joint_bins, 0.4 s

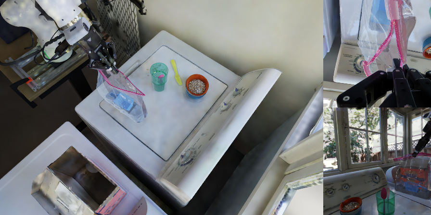R joints 4 -20 -5 -141 12 155 -29, 565 -1 316, 56 11 -82, -26 96 -5, 1. Camera 1019 -249 984, -30 33 -89, 74 67 0

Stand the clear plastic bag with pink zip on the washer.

133 136 126 116 131 149 126 1
